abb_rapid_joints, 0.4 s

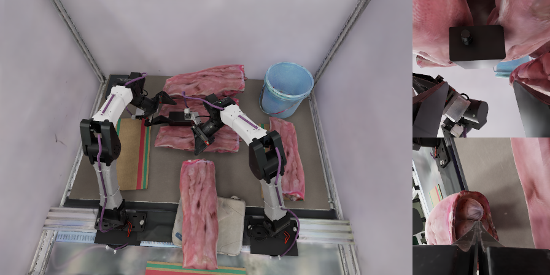R joints 32 123 106 -69 -52 -20, 265 12 131, -41 70 -59, 61 -28 -74, 0. L joints -5 125 111 -69 41 -96, 439 130 149, 3 -66 -75, 100 -1 4, 89. Camera -110 -48 968, 47 2 -88, 4 -100 0
T_ROB_R: MoveAbsJ [32.0,123.0,105.5,-69.2,-52.4,-19.5], vmax, fine, tool0;
T_ROB_R: g_MoveTo 0.0;
T_ROB_L: MoveAbsJ [-4.9,125.3,111.5,-69.1,40.9,-96.0], vmax, fine, tool0;
T_ROB_L: g_MoveTo 88.6;

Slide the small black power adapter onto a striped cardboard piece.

T_ROB_L: MoveAbsJ [-7.9,126.0,101.7,-55.7,39.5,-99.7], vmax, fine, tool0;
T_ROB_L: g_MoveTo 89.0;
